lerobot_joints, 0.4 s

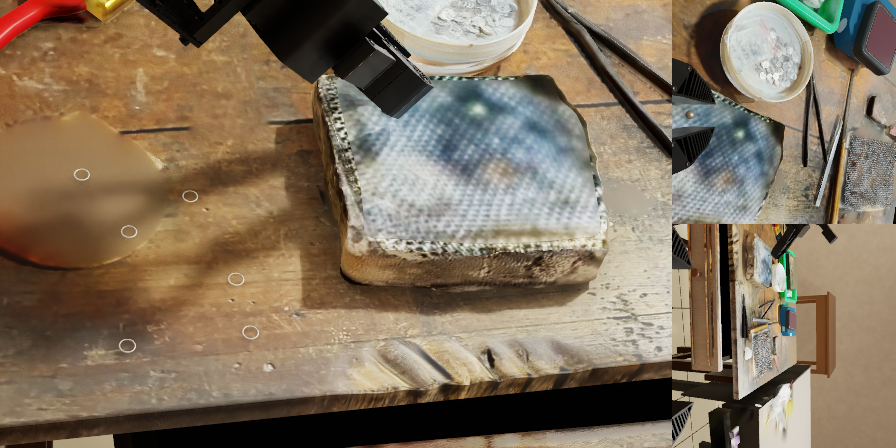R joints 21 -30 -95 -146 -51 77 66, 264 -445 230, 89 37 -25, 38 -93 -1, 94. L joints 79 159 85 -60 87 50 -12, 679 34 67, 45 -47 -76, -72 -69 0, 19. Camera 1 -2 708, 66 5 -75, 23 -96 14
{"right_j1.pos": 21.4, "right_j2.pos": -30.2, "right_j3.pos": -94.6, "right_j4.pos": -146.5, "right_j5.pos": -51.2, "right_j6.pos": 77.3, "right_j7.pos": 65.5, "right_grip.pos": 100, "left_j1.pos": 78.9, "left_j2.pos": 159.1, "left_j3.pos": 85.0, "left_j4.pos": -59.7, "left_j5.pos": 86.6, "left_j6.pos": 50.3, "left_j7.pos": -12.0, "left_grip.pos": 20}

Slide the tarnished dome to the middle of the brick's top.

{"right_j1.pos": 21.4, "right_j2.pos": -30.2, "right_j3.pos": -94.6, "right_j4.pos": -146.5, "right_j5.pos": -51.2, "right_j6.pos": 77.3, "right_j7.pos": 65.5, "right_grip.pos": 100, "left_j1.pos": 79.8, "left_j2.pos": 159.0, "left_j3.pos": 84.9, "left_j4.pos": -59.8, "left_j5.pos": 86.3, "left_j6.pos": 49.5, "left_j7.pos": -11.8, "left_grip.pos": 19}
